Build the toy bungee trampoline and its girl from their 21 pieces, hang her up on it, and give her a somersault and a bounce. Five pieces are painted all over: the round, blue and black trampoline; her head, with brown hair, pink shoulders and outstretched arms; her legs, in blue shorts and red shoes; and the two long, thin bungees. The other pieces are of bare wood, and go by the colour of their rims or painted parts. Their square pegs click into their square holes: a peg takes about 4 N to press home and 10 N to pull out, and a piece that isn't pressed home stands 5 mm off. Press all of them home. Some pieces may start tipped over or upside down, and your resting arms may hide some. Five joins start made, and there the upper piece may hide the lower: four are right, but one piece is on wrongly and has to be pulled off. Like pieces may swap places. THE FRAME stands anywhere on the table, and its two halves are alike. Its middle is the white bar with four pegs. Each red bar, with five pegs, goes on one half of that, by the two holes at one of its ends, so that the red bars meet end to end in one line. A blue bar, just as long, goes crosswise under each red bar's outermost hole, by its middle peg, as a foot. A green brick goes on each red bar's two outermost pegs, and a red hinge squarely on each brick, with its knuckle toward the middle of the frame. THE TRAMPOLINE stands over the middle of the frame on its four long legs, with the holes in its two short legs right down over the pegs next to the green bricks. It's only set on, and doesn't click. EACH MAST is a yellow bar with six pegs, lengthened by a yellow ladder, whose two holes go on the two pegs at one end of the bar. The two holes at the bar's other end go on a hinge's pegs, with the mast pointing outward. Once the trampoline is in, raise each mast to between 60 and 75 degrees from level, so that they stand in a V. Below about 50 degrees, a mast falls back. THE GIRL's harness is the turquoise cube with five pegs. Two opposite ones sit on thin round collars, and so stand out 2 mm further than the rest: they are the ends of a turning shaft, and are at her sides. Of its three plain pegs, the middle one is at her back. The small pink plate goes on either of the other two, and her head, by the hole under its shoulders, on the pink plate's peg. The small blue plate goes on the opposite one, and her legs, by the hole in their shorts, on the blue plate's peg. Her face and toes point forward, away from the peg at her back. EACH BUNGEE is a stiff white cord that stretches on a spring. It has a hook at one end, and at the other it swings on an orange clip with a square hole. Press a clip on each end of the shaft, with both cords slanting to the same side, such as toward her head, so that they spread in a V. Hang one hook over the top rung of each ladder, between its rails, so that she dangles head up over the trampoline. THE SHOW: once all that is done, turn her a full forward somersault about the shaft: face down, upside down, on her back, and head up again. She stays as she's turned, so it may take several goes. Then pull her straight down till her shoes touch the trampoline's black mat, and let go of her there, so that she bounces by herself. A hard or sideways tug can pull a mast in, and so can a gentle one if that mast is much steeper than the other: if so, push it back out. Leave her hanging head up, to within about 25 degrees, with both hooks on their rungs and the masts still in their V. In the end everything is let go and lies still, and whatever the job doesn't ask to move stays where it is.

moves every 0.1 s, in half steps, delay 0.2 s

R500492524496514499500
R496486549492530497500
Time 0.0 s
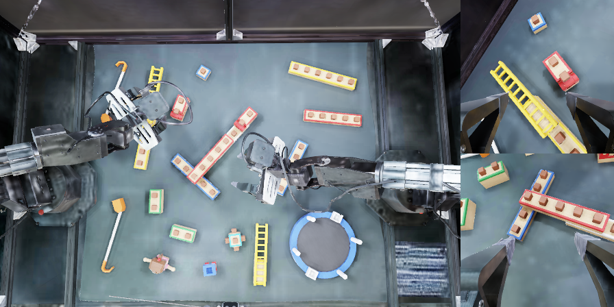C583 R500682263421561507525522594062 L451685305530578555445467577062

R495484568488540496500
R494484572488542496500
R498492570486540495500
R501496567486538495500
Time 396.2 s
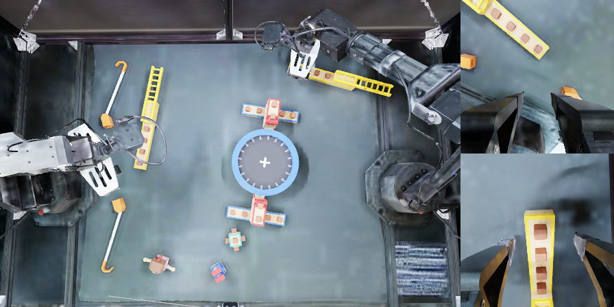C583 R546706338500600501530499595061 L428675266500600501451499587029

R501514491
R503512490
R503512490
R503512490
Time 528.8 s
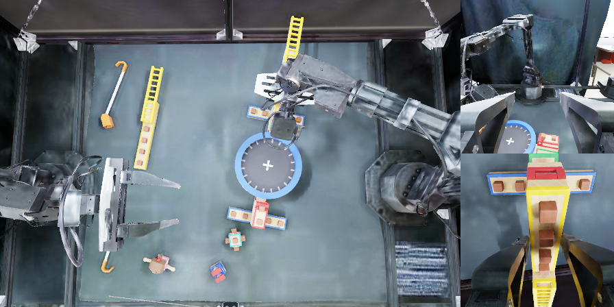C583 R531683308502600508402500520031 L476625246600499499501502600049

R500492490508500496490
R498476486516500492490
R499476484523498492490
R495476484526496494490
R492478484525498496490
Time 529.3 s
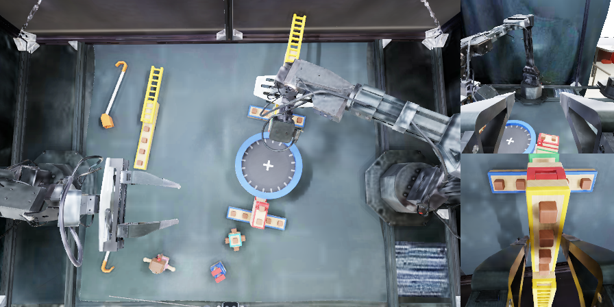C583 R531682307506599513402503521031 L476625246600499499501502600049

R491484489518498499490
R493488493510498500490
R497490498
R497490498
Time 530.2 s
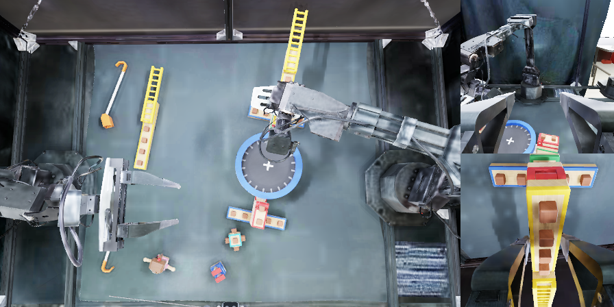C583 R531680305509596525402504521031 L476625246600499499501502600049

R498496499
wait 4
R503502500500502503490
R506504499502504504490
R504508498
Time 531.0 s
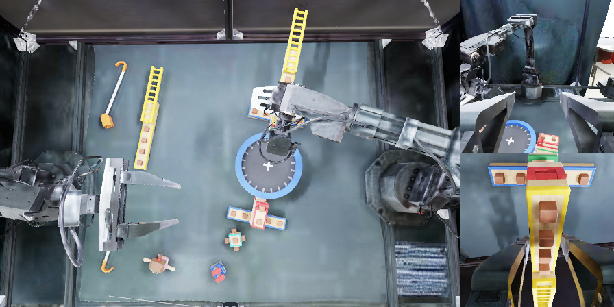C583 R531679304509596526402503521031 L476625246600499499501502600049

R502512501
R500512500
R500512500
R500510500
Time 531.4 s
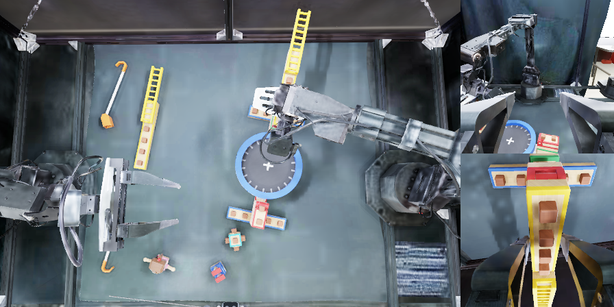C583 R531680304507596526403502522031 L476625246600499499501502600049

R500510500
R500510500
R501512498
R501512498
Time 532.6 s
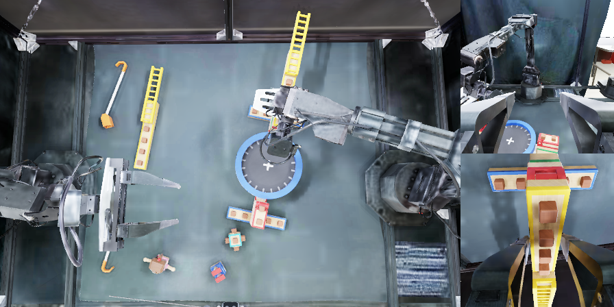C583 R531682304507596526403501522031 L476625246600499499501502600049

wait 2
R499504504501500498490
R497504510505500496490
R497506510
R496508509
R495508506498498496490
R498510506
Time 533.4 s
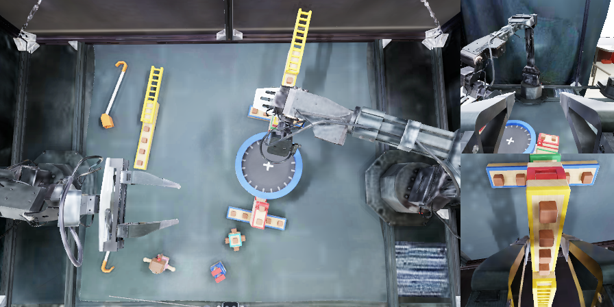C583 R532682305507596528403501523031 L476625246600499499501502600049

R503510500496500495490
R504508495495500496490
R505510489494500498490
R502510487
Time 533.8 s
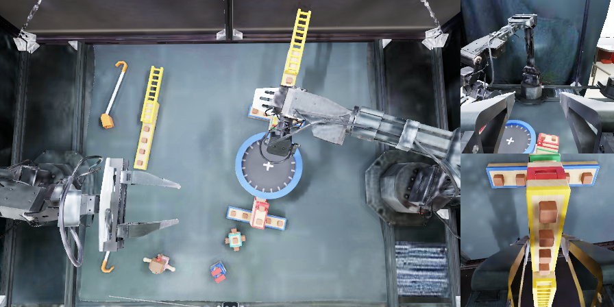C583 R532682305508596528403502523031 L476625246600499499501502600049

R501510486494498501490
R498510486
R495508486
R494510488497498500490
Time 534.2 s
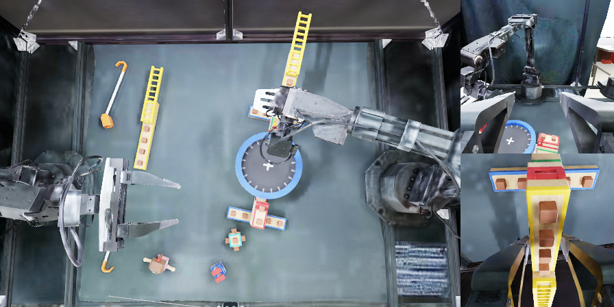C583 R532682303508596526403502523031 L476625246600499499501502600049

R489508495
R487508498500498500490
R486508502
R487508508503498500490
R492506514
R494506515502500497490
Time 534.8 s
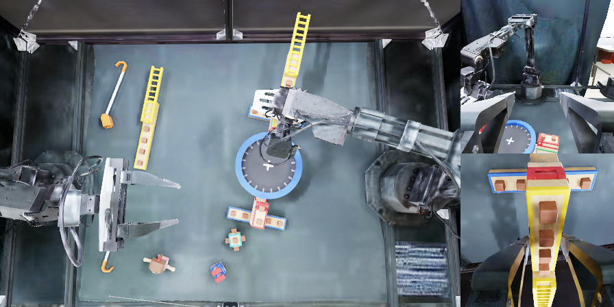C583 R531682303507596526403501523031 L476625246600499499501502600049

R498506516
R503506517502500494490
R509508511
R513508507498500496490
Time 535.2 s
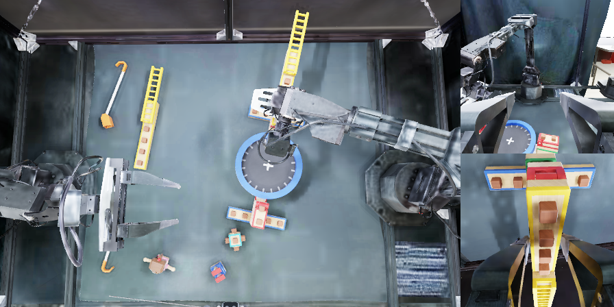C583 R530682304507596527403501522031 L476625246600499499501502600049

R512506504
R511508498
R509506491496500499490
R507506490
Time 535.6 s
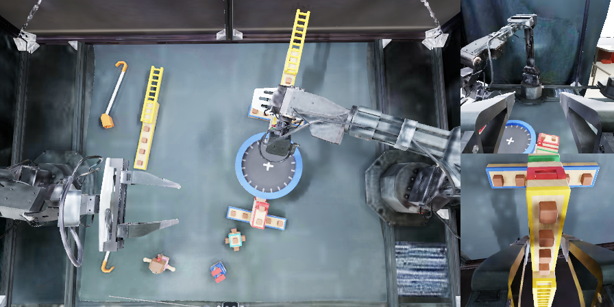C583 R531682305509596527403502522031 L476625246600499499501502600049

R499504487496500502490
R496504485495498504490
R496504485
R491504489
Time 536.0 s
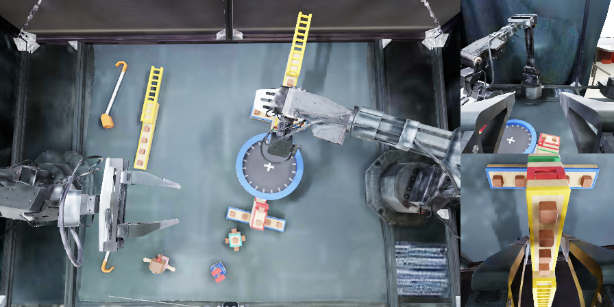C583 R532683304509596526403503523031 L476625246600499499501502600049

R484504491499498502490
R483504493
R483502500502498501490
R484502505503498500490
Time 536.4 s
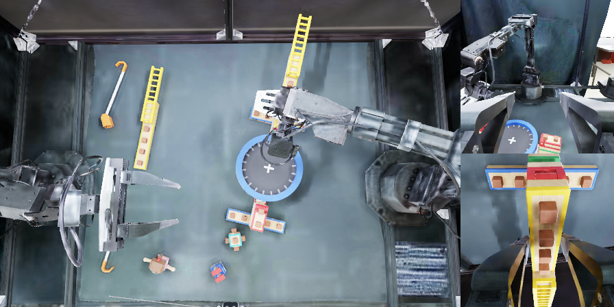C583 R532683303508597525403502523031 L476625246600499499501502600049

R485502507
R490502510503500500490
R492502514
R496504519504500498490
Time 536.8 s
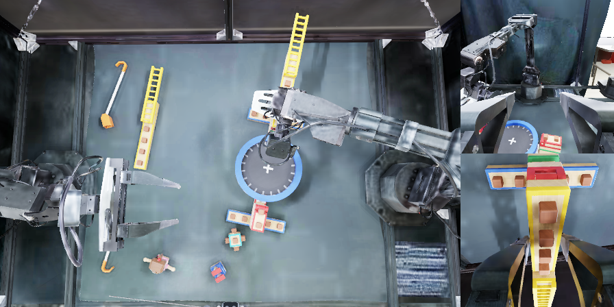C583 R531682303507596526403502522031 L476625246600499499501502600049

R499506522
R504506522504500495490
R509506514501502496490
R513508507498502496490
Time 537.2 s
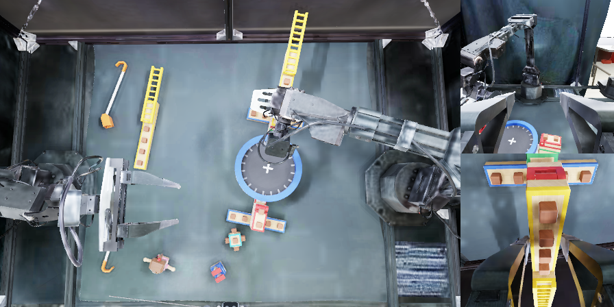C583 R530682304508596528402501522031 L476625246600499499501502600049

R513506502
R512508497494500498490
R510508490494500498490
R508510489
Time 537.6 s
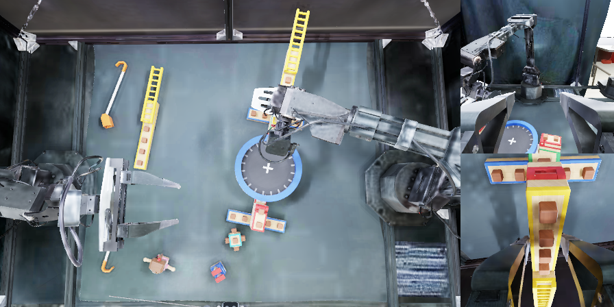C583 R531682305508596527403502522031 L476625246600499499501502600049

R505510486496500499490
R502510484494500501490
R500508483
R492508487
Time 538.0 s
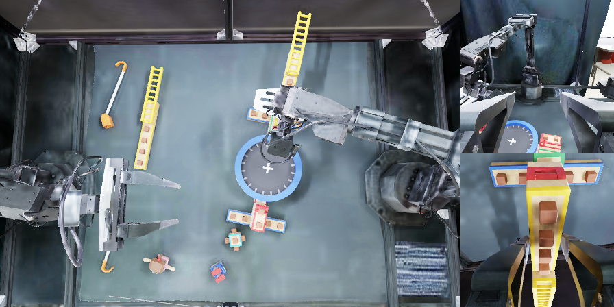C583 R532682304508596526403502523031 L476625246600499499501502600049

R486510492500498500490
R485510494
R488512499
R494514505
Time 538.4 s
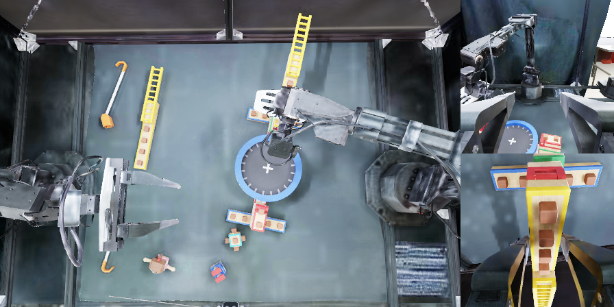C583 R532682303507596525403501523031 L476625246600499499501502600049

R497518510500500497490
R499518512
R499522509
R498526506
R500532503498500496490
R503538500495502494490
R500500500500500500490
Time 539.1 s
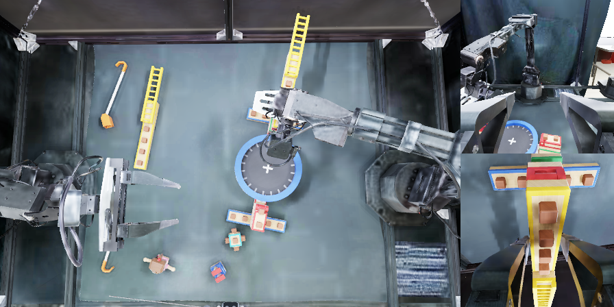C583 R531682303507596526403501522031 L476625246600499499501502600049

hold
R500506500
R502506501
R496508499501498498490
R491510499
R491510499
R491510499
R491512499
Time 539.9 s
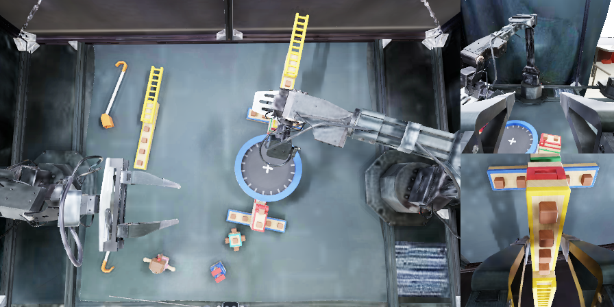C583 R531682303506596527402501522031 L476625246600499499501502600049

R487514493497498498490
R487516488
R488516486495498496490
R497514490495498496490
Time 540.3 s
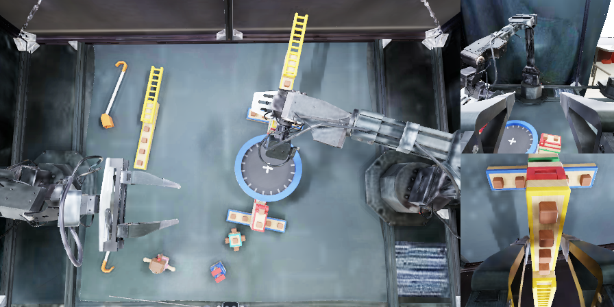C583 R530682303506596527402500522031 L476625246600499499501502600049

R506512492496500495490
R509512494497500493490
R513510499499500494490
R513510507502498494490
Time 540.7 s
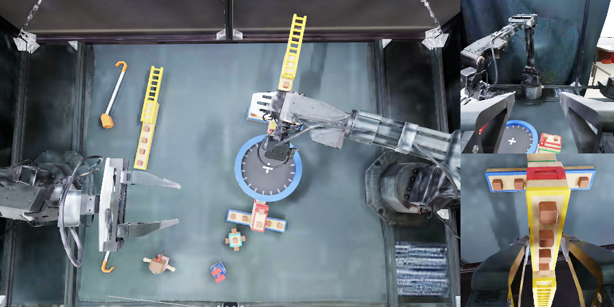C583 R530682302507596527402501521031 L476625246600499499501502600049

R513508509502500494490
R511508513502500497490
R511506515
R504508515
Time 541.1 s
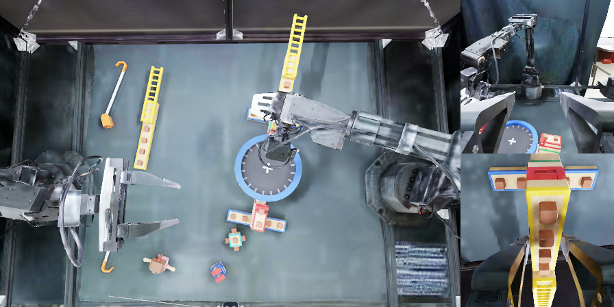C583 R530682302508596527402502521031 L476625246600499499501502600049

R498510513501502498490
R493512510500502500490
R490512503497500500490
R488514499
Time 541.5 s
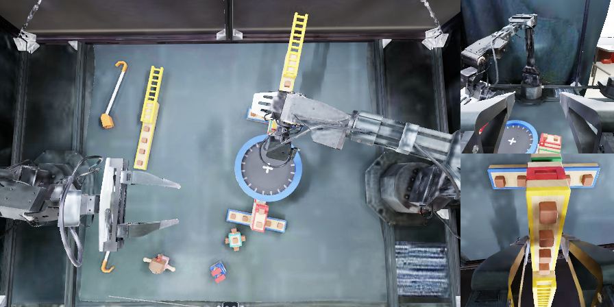C583 R531682303508596528402502521031 L476625246600499499501502600049

R486514495494500501490
R490516490493500500490
R493514490494500498490
R501514491
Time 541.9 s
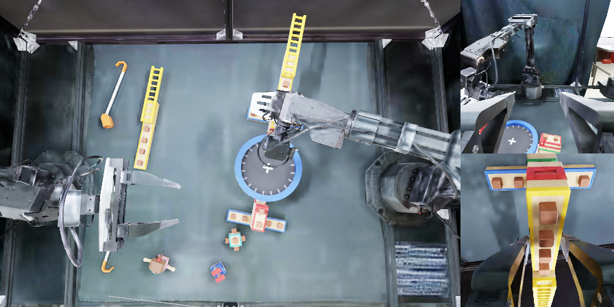C583 R530682302507596527402501521031 L476625246600499499501502600049

R506514495496500495490
R512512494499500494490
R514510501500500493490
R516510505502500494490
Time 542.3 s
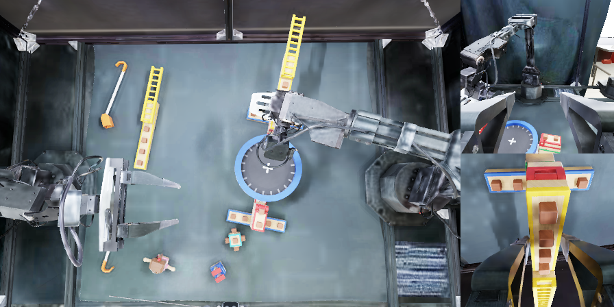C583 R529682302507596527402501521031 L476625246600499499501502600049

R517508510502500494490
R513506512
R509506514502500497490
R504508515503502500490
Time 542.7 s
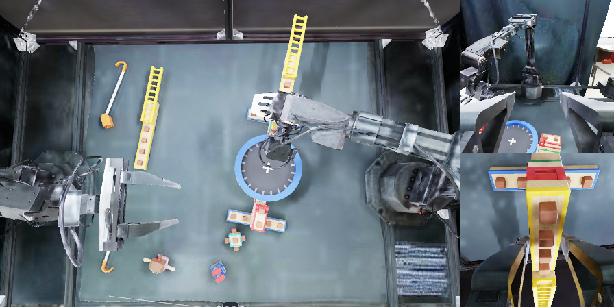C583 R531682302508596528402502521031 L476625246600499499501502600049

R498510513500502500490
R492510511
R494512508
R490512503497500500490
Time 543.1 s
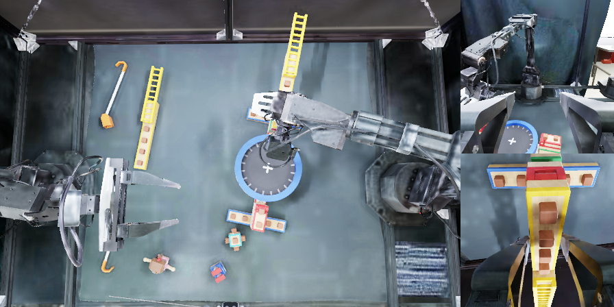C583 R531682303508596528402502521031 L476625246600499499501502600049

R490514497494500501490
R486512495494500501490
R489514495
R493514493
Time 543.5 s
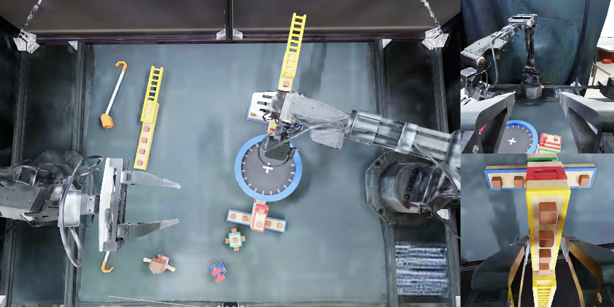C583 R530682303507596528402501521031 L476625246600499499501502600049

R493514490495500496490
R499516494
R504520498498500496490
R507520500
R509522501
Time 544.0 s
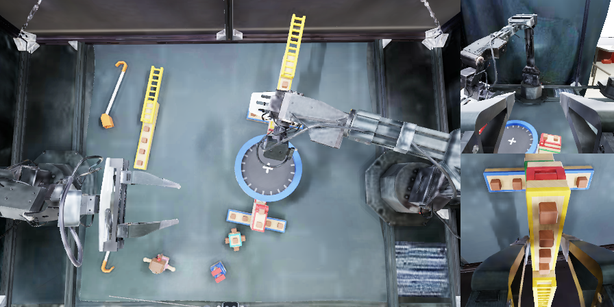C583 R529682302507596527402501522031 L476625246600499499501502600049

R509524501
R508528499497500493490
R508534496496500492490
R510540493493502493490
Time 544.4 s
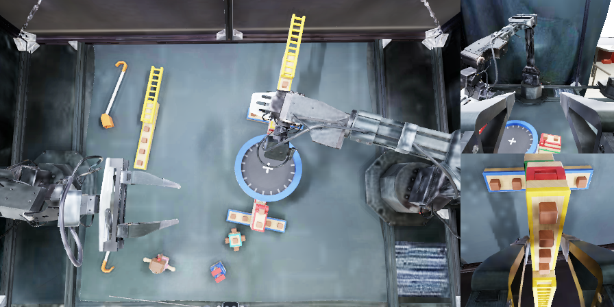C583 R529682302506596527402500521031 L476625246600499499501502600049

R510540493493502493490
R511544491493502493490
R500500500500500500490
hold
R503506500
R503508500
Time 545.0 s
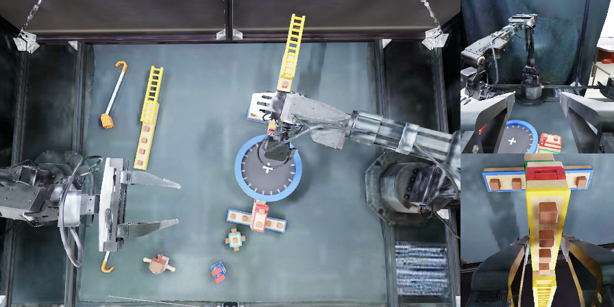C583 R529682302505596528402499521031 L476625246600499499501502600049

R504510505502500494490
R506510509506500492490
R511510508504502491490
R512510504502500494490
R512510501
R506512495497500498490
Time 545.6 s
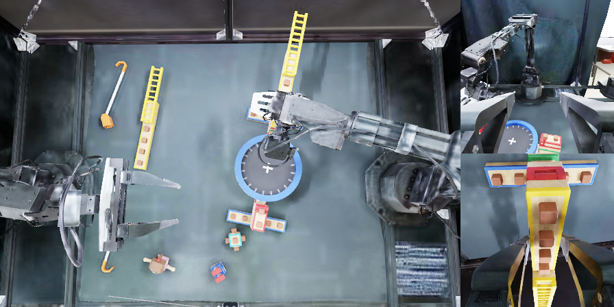C583 R530682303508595530402501522031 L476625246600499499501502600049

R505512489494500498490
R502510487493500500490
R499508484494500501490
R496506485494500501490
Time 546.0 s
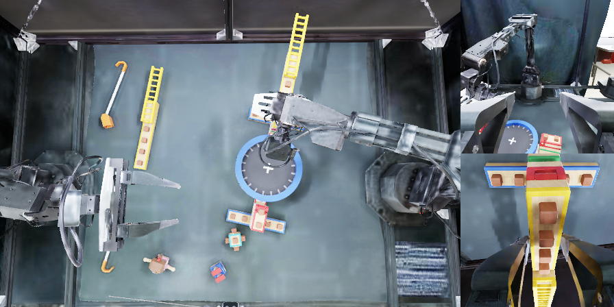C583 R531683303509595529402502522031 L476625246600499499501502600049

R491504489496500502490
R484504491498498503490
R485504494
R486502499502498501490
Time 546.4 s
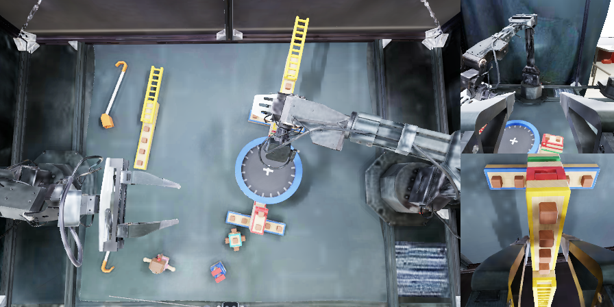C583 R531683302508596527403502522031 L476625246600499499501502600049

R486502505
R489502512504498501490
R491504516504498498490
R493502517
R499502519
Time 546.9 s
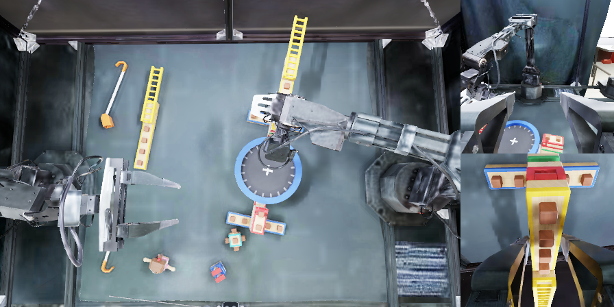C583 R530683302508596528402501522031 L476625246600499499501502600049

R501504518502500497490
R506504512
R511504508500500497490
R513504507
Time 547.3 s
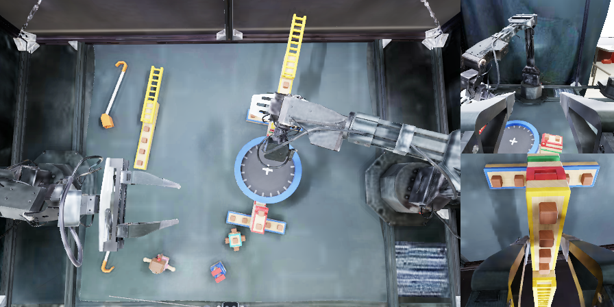C583 R530683302508595529402502521031 L476625246600499499501502600049

R512504501497500498490
R511504495
R506504495496500499490
R504504488
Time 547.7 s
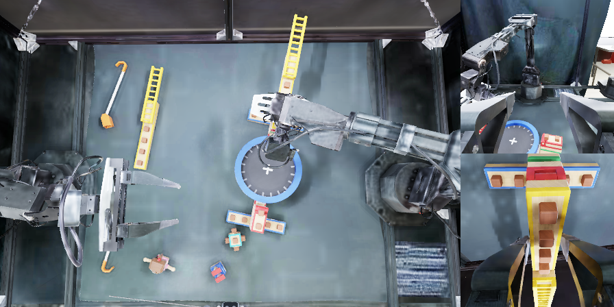C583 R531683302508595529402502521031 L476625246600499499501502600049

R501504486496500502490
R501504486
R494506488
R487506491
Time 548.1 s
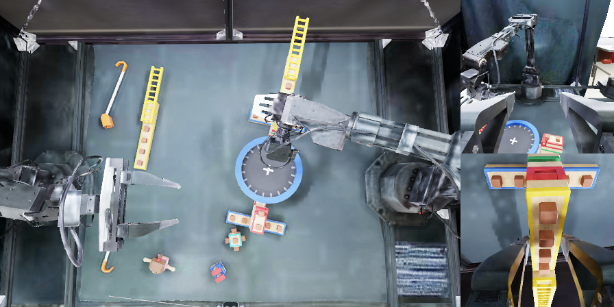C583 R531683302508596527402502522031 L476625246600499499501502600049

R483506493
R481502499502498501490
R485504504
R487502511503498500490
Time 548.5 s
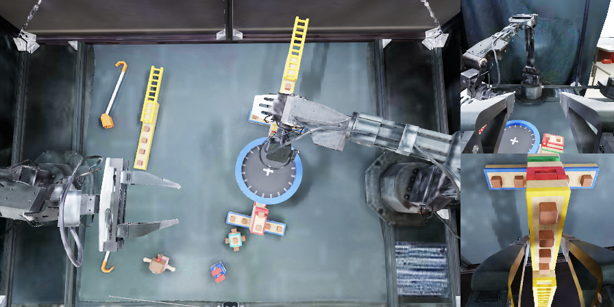C583 R531683301508596527402502522031 L476625246600499499501502600049

R491502516504500498490
R493504517
R498504520504500498490
R502504521
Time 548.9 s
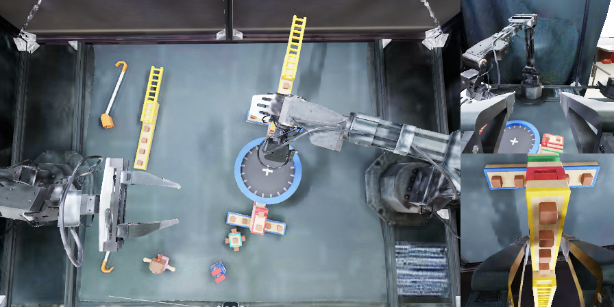C583 R530683302507596528402501521031 L476625246600499499501502600049

R507504517501500496490
R511504513
R515504511
R514506505497500498490
